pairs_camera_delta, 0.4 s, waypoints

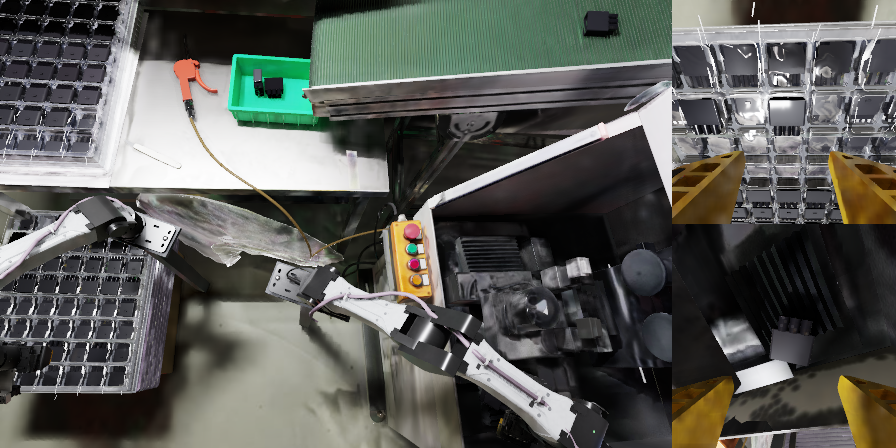R 364 368 822, 5 19 98, -38 91 -16, 77. L -801 349 1047, -8 29 95, -100 -5 -7, 62. Camera 956, 10 -32 -94

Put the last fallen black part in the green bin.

R: position x=-5 y=+11 z=+45 rotation rx=-0.8 ry=+2.0 rz=+7.4 grip=+6 | L: position x=+0 y=+0 z=+0 grip=+1
